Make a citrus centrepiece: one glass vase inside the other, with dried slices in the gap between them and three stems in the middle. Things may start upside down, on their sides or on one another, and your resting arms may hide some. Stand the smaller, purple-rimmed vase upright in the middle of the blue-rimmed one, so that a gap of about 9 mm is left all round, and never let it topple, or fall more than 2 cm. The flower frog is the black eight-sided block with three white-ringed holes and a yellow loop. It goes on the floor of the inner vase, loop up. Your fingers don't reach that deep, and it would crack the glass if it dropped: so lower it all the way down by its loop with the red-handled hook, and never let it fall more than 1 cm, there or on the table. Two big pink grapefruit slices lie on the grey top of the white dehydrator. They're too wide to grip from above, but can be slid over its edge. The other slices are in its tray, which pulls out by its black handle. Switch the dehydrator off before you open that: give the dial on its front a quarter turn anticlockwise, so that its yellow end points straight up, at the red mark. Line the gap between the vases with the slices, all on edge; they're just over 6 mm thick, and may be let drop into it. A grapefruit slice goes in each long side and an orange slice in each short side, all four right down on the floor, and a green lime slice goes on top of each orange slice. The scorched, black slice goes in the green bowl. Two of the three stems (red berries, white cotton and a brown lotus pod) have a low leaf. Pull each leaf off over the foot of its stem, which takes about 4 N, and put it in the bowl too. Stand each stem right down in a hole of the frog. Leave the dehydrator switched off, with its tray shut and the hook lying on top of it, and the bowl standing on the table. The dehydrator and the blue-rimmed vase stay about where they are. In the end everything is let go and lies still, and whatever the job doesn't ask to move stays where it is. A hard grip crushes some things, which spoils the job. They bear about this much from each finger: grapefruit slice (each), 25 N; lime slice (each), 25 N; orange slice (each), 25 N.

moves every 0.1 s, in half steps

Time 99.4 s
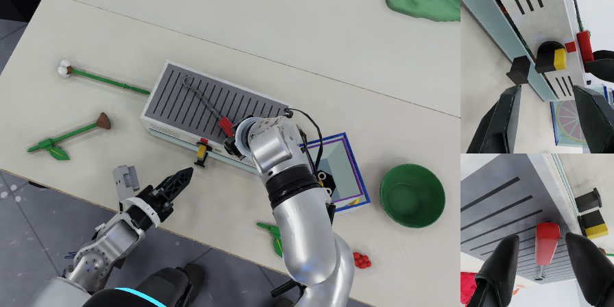C575 R500682310476593529424500435039e521627256 L478690296560528575547412496043e424680226

R504502498 L500504496520518539500
L501502497522518538500
L501502497522518538500
R507474492 L501502497520518535500
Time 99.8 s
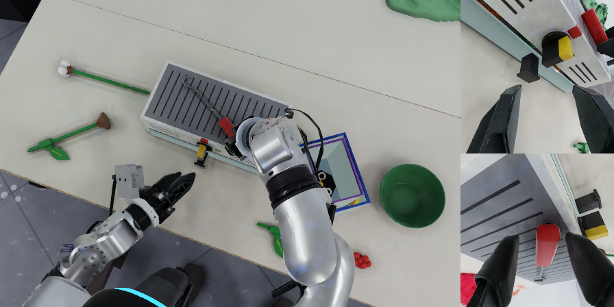C575 R500682309476593528424500435039e521627256 L478692295561534572563425482043e420679229

R513452485 L500502500518516529500
R513442481 L500500500515514524500
R503464483501512513500 L500502500517514527500
R499482487504524522500 L502502499519516533500
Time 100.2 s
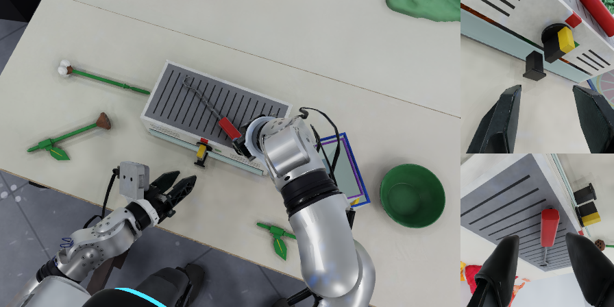C575 R504674307476592531420499439039e527622253 L478693295561539569574441467043e417678233

R497490493507532530500 L502504499522518538500
R490490493508532532500 L500506500524520537500
R490488493509534533500 L501506502524520537500
R489486496510534535500 L501506502524520537500
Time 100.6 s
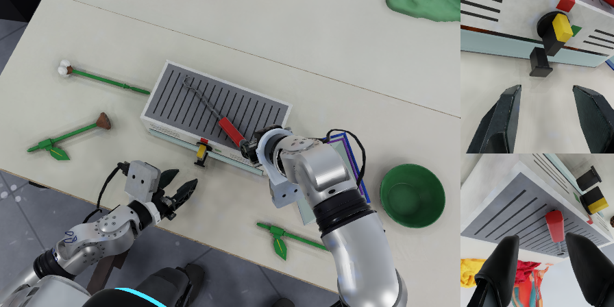C575 R507675306469586541410488459039e536625248 L478695295560544567580464451043e414676239

R488484497510534535500 L503506501524518537500
R488484497511534533500 L501508502524518537500
R489482496511534533500 L502506504526518537500e492488535
R490482498511534533500 L502508505526518537500
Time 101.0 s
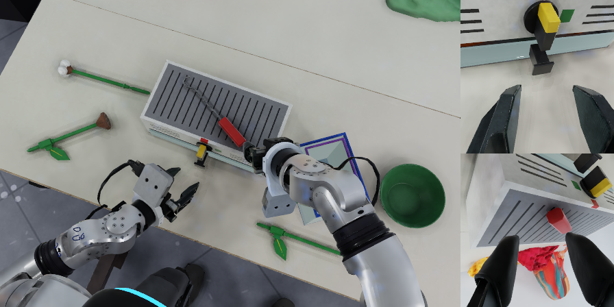C575 R508675304466579551406473479039e543630242 L478697295558548566578490438043e413674244

R492482497509536533500 L502504505517512523500
R494480496509536533500 L500500504509504509500
R496480495507536534500 L497498503
R496478495506536532500 L498496505
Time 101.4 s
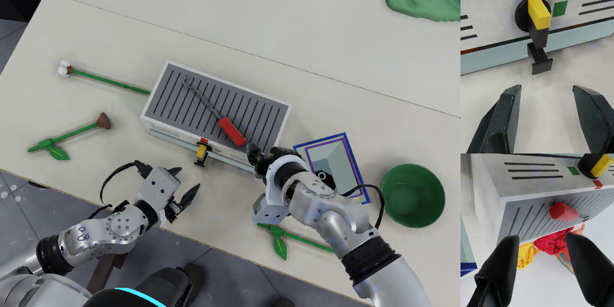C575 R510675302466572561409458500039e548634236 L479698294557549566576499435043e412673246

R496478495506538532500 L498494505
R498478495506538532500 L498494505
R497480499506524523500 L498494505
R495480502506510513500 L500496504
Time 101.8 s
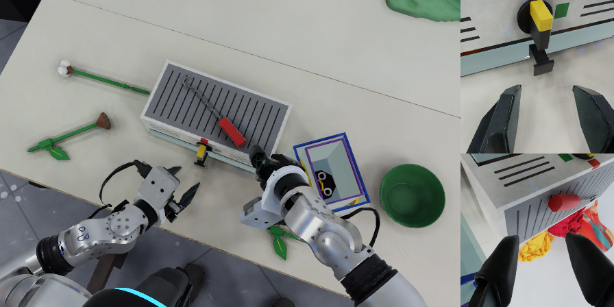C575 R510674301469567568418445516039e550637232 L478697295557548566576499435043e413674246

R494484505504502505500
R495488502
R495486502
R492486502
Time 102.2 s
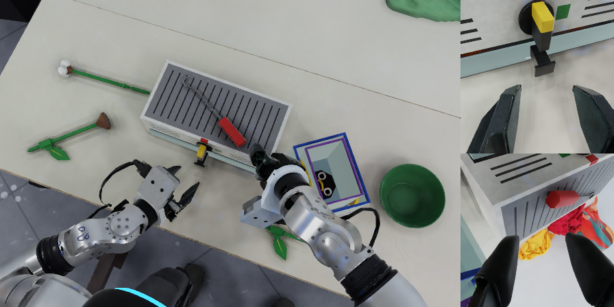C575 R510673301469566568418445516039e550637232 L478697295557548567576499436043e413674246

R494490501
R496494502
hold
hold
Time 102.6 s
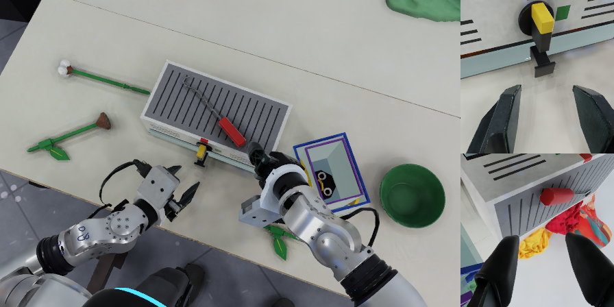C575 R510672301468565569419444516039e550637232 L478697295557548567576499436043e413674247

hold
R505500496499512512500 L510508513
R509500491497526521500 L520518524
R511496486497536528500 L527528530
R510490489498538529500 L525536530
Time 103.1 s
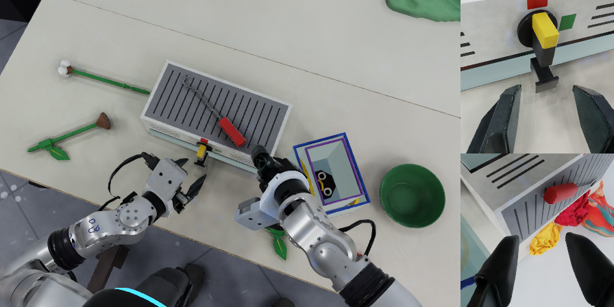C575 R511673300471564571427437526039e551639230 L481698299557547568577499436043e416676249

R512490488496536530500 L519528522
R515490489494536531500 L510520513
R516490486494534531500 L505510502
R516490486493534534500 L504504498
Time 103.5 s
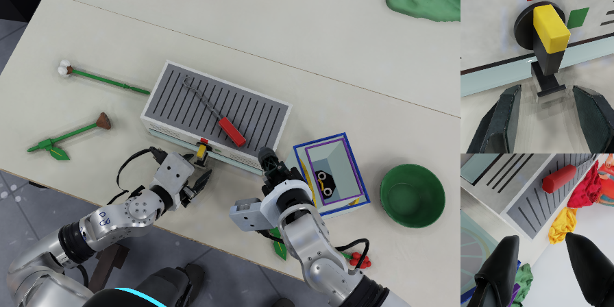C575 R513672297475561575451425544039e552643227 L484702302556548567577500436043e419677251

R517490485493534534500 L502502499500502500494
R517490484492532535500 L502500499500502500494
R518490483492530535500 L502500499500502500489
R518490483490530535500 L502500499500500500489
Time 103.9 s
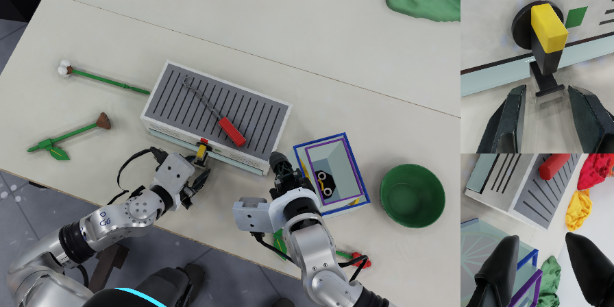C575 R516672294478561576473421555039e553644224 L484702302557548567576499435035e419677251

R518490483491528537500 L500500500500500500489
R518490483491528537500 L500500500500500500489
R519490480491526537500 L500500500500500500489
R519488480492524539500e502522471 L500500500500500500489
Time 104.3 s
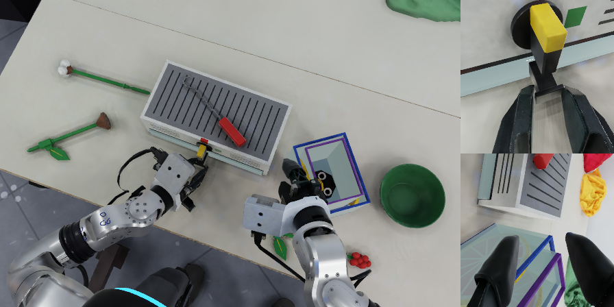C575 R520671290477561576506423564039e553647220 L484702302557548567576500435022e419677251

R523486478492522539500e501522464 L500500500500500500489
R523484478494522540500 L500500500500500500494
R522482477494520540500 L500500500500500500494
R524484476494520540500 L500500500500500500494
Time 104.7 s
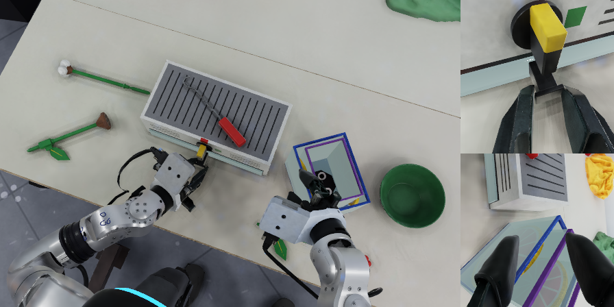C575 R523671286473560575530431566039e553650214 L484702302557548567576500435022e419677251

R527482472494520540500 L495500489500500500504
R528482470494520540500 L492500477
R531484466492520539500 L482500451
R532486463492520539500 L475500432
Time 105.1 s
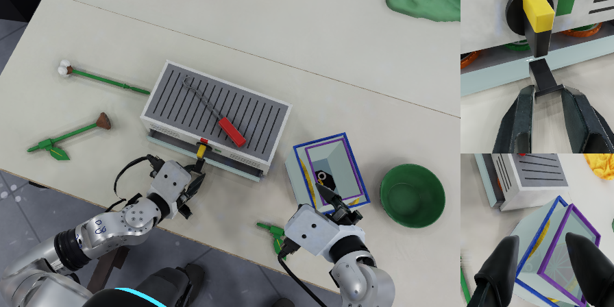C575 R528669280468557576557447563039e552653205 L482702297557548567576499435022e416676248

R533488461492522539500 L472500420
R534488458492524539500 L472500420
R533488456492524539500 L475498421
R529492458492522535500 L477498427
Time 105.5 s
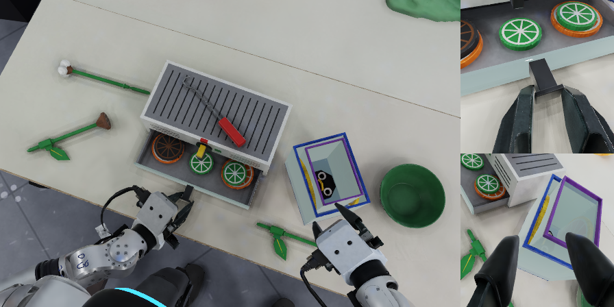C575 R534668272466553577576467556039e550655197 L477702284557548567576499436022e410672238

R522494470494516525500 L484498446
R520496471493514523500 L491498467
R519500469491514524500 L496498482
R520504467491516524500e488498470 L498498486
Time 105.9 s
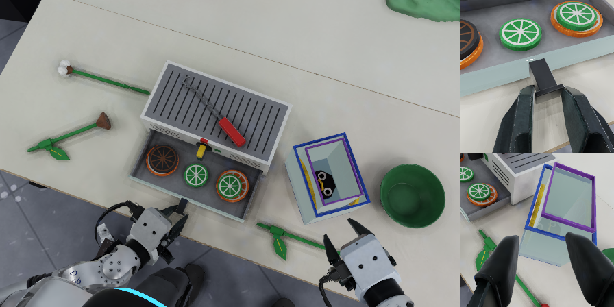C575 R538667267466551579585481549039e548656192 L475702279557547567576500435022e408670234

R512502479494510516500e494494478 L499498487
R510502482495508513500 L499498489
R509502485496508511500 L500498491e495494509
R510506482494508511500 L501498493e495494509
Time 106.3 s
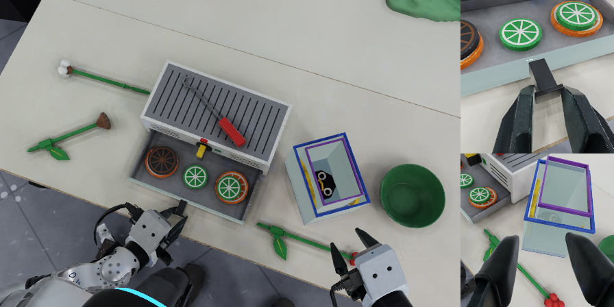C575 R540666264467550580589489544039e547656189 L475702278557548567576500435022e407669234

R508506483494508511500 L501500493
R508506483494506511500 L502500495
R508506483493506514500 L503498497
R507506486494506511500
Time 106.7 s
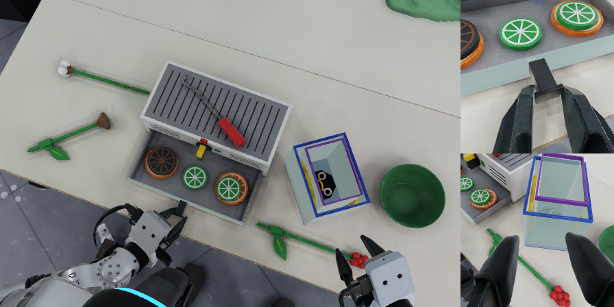C575 R541666262467549580591495541039e546656188 L475702278556548567576501436022e407669234

R502506490494504507500
R499508494
R498508495
R498508496
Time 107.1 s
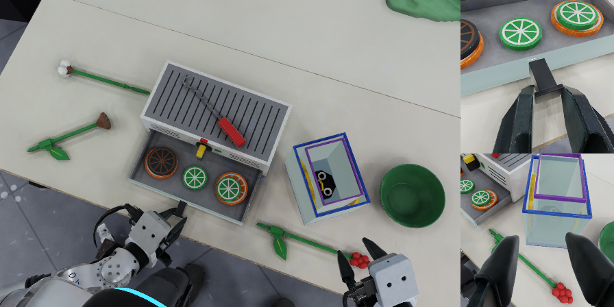C575 R542666261467549580592497539039e545657188 L475702278556548567576501436022e407669235

R498508496
R497506499
R497504499
hold
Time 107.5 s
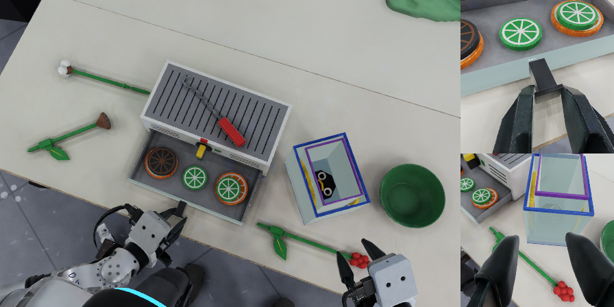C575 R541667261467550580592498539039e545656188 L475702278556548567576501436022e407669235

hold
hold
R469496510502492505528 L500500500500500500519
R443488520505482511528 L500500500500500500519
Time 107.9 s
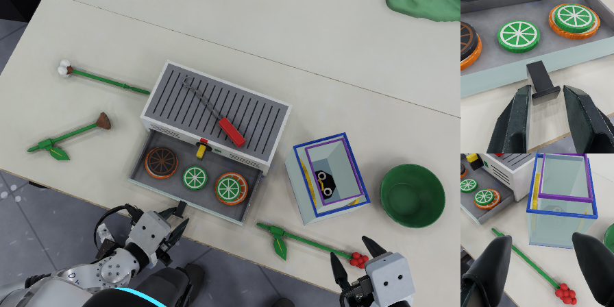C575 R539666262464549579591499542058e546657189 L476701278558547567576499435032e407669235

R429486524505478515517 L497504499499500503513
R426490525503482516500 L494510501498500505500
R423490529502486519500 L494508501
R425490528499488518500 L495506502
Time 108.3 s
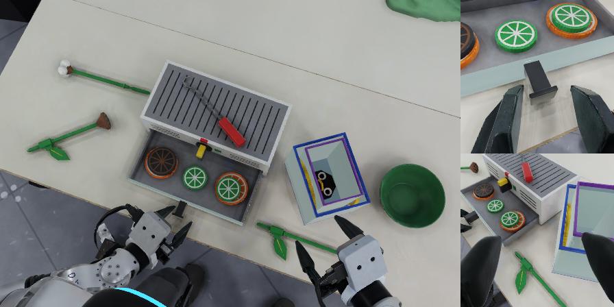C575 R528663266453542577586503551067e547659196 L476701277558548566576499435039e407668235

R426496530499490516500 L495504504
R425500532499492516500 L496504502
R426502532500492515500e496516553
R427506533498494510500e496508553
